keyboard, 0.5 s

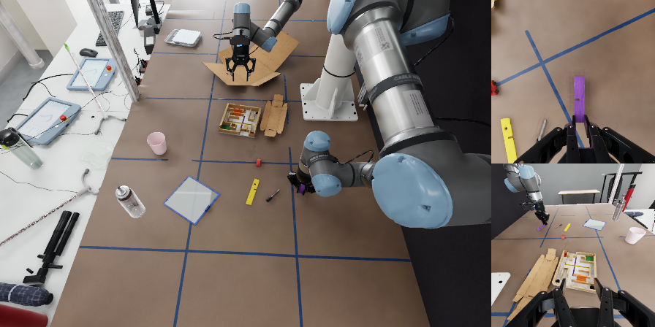R -29 853 1071, -3 71 -71, -100 0 4, 62. L 217 980 550, 0 100 1, 88 0 -47, 21. Camera 1020, 0 82 57, 100 1 0

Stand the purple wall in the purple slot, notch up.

L> r3 x21
